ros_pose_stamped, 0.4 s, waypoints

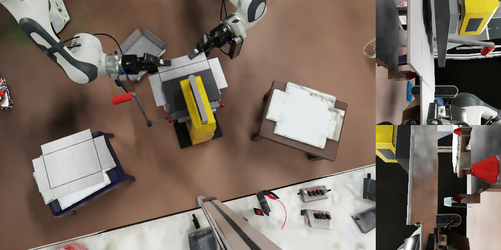R 445 -21 217, 21 98 3, 2 3 -100, 3. L 437 74 216, 43 -90 3, -6 1 100, 3. Camera 872 -43 1078, -20 5 -98, 23 97 0
right_pose: {position: {x: 0.4454, y: -0.0213, z: 0.2169}, orientation: {x: -0.693, y: 0.069, z: -0.084, w: 0.713}}
right_gripper: {position: 0.0032}
left_pose: {position: {x: 0.4370, y: 0.0740, z: 0.2164}, orientation: {x: 0.682, y: 0.137, z: 0.175, w: 0.696}}
left_gripper: {position: 0.0032}

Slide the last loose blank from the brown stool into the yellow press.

right_pose: {position: {x: 0.4894, y: -0.0183, z: 0.1958}, orientation: {x: -0.703, y: 0.069, z: -0.081, w: 0.704}}
right_gripper: {position: 0.0005}
left_pose: {position: {x: 0.4805, y: 0.0752, z: 0.1950}, orientation: {x: 0.686, y: 0.140, z: 0.167, w: 0.694}}
left_gripper: {position: 0.0000}
